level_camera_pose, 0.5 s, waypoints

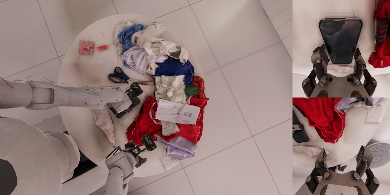R -46 986 -129, 22 97 13, 51 0 -86, 101. L -120 1098 108, 0 100 1, 61 0 -79, 81. Camera 1107, 0 99 13, 100 0 0
R488747218522597513551500414101 L470775277500600501561500421081

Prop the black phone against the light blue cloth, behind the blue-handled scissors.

L470771277500600500561500421040
